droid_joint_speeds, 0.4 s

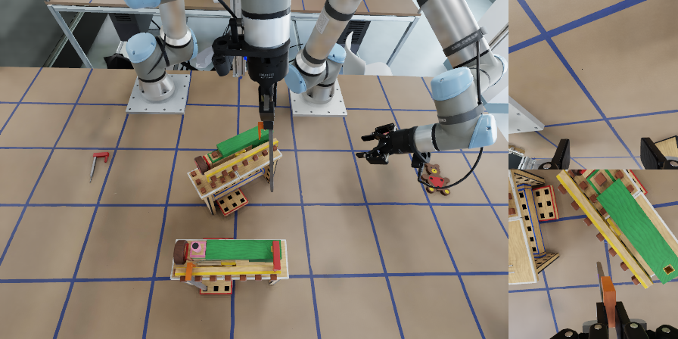R joints 120 -73 65 -94 -91 126, 514 79 402, 18 10 -98, -98 11 -17, 11. L joints -55 -103 -104 -102 78 -29, 403 427 158, -38 -53 -76, 90 -41 -16, 66. Camera 869 24 809, -50 5 -87, 2 100 4

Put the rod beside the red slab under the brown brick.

[-0.04, 0.03, -0.10, 0.10, 0.00, 0.13, 1.00, 0.10, 0.11, -0.13, 0.14, 0.07, -0.03, 0.26]
